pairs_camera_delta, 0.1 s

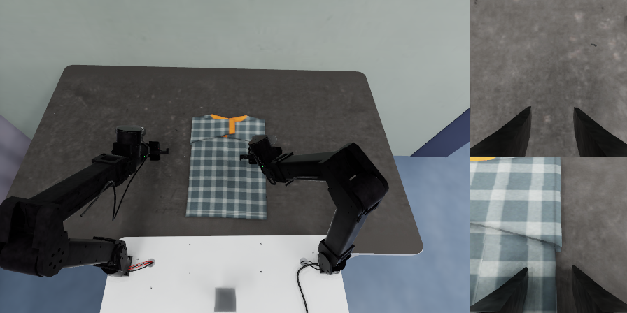R 102 -17 945, 0 -26 97, 100 1 0, 36. L -292 -32 870, -1 -25 97, 100 1 2, 35. Camera 832, 1 -49 -87

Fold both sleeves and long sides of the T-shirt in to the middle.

R: position x=-2 y=-1 z=+0 rotation rx=+0.1 ry=-0.7 rz=-0.1 grip=-36 | L: position x=+0 y=+0 z=+0 rotation rx=+0.0 ry=+0.0 rz=+0.0 grip=+1
